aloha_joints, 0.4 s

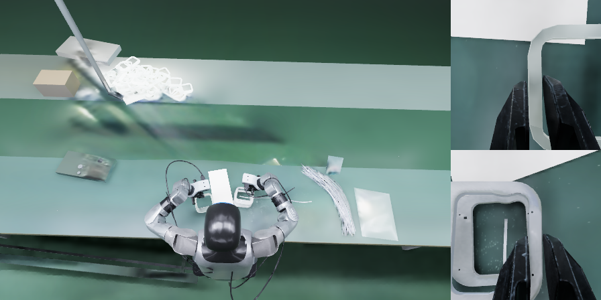R joints -47 -46 34 9 11 32 70, 310 -102 48, 7 58 -82, 99 -14 -2, 9. L joints -44 61 -32 -25 -17 64 -64, 263 115 59, 11 -48 -87, -96 -28 3, 9. Camera -150 6 1191, 51 0 -86, 3 -100 1
[-0.763, 1.062, -0.553, -0.428, -0.294, 1.108, -1.121, 0.11, -0.824, -0.803, 0.596, 0.150, 0.186, 0.554, 1.217, 0.11]

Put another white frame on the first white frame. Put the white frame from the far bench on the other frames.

[-0.801, 1.049, -0.572, -0.419, -0.282, 1.100, -1.131, 0.00, -0.826, -0.807, 0.588, 0.152, 0.187, 0.527, 1.221, 0.00]
